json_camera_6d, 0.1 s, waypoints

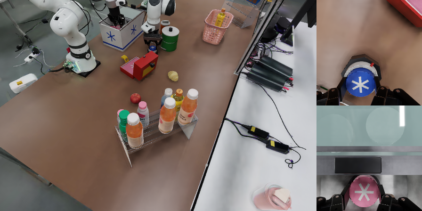R -308 -612 1351, 3 47 88, 89 39 -24, 52. L -42 -450 1344, -5 51 86, -100 -6 -3, 52. Camera 877, 5 -59 -81
{"right": {"position": [-0.308, -0.612, 1.351], "rotation": [0.460, -0.788, 0.410, 0.888, 0.394, -0.238], "gripper": 0.052}, "left": {"position": [-0.042, -0.450, 1.344], "rotation": [-0.032, 0.857, -0.513, -0.998, -0.055, -0.030], "gripper": 0.052}}

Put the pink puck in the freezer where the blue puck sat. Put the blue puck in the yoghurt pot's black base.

{"right": {"position": [-0.309, -0.611, 1.354], "rotation": [0.458, -0.785, 0.417, 0.889, 0.395, -0.233], "gripper": 0.068}, "left": {"position": [-0.041, -0.452, 1.345], "rotation": [-0.034, 0.863, -0.504, -0.998, -0.052, -0.023], "gripper": 0.068}}
